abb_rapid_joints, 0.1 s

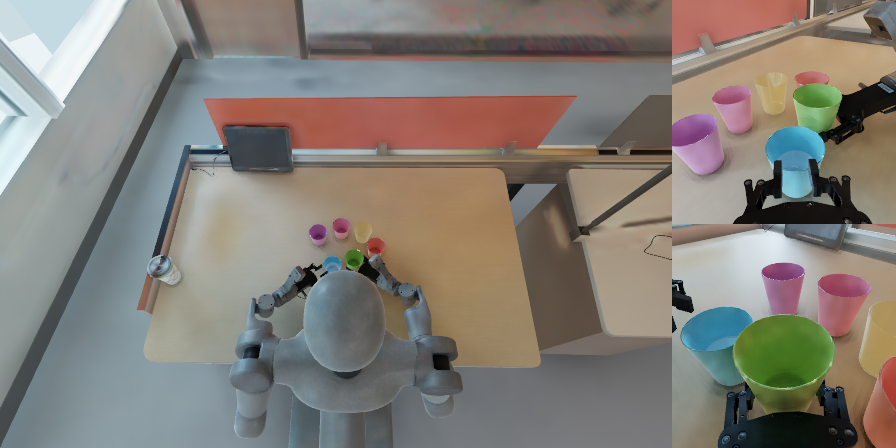R joints -7 13 -10 -88 0 1 42, 429 -39 50, 58 76 -29, 80 -61 1, 61. L joints 21 11 -2 -102 -1 -1 -49, 376 92 98, 64 -73 -23, -76 -65 -1, 27. Camera -105 16 1366, 48 2 -88, 3 -100 0
T_ROB_R: MoveAbsJ [-7.5,12.5,-10.0,-87.6,0.4,0.6,41.7], vmax, fine, tool0;
T_ROB_R: g_MoveTo 60.5;
T_ROB_L: MoveAbsJ [21.1,11.0,-1.8,-102.3,-0.9,-0.7,-48.9], vmax, fine, tool0;
T_ROB_L: g_MoveTo 27.3;

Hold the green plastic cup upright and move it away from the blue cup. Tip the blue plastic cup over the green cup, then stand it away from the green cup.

T_ROB_R: g_MoveTo 19.9;
T_ROB_L: MoveAbsJ [21.6,14.0,-4.2,-99.2,-4.4,-4.2,-53.3], vmax, fine, tool0;
T_ROB_L: g_MoveTo 67.7;
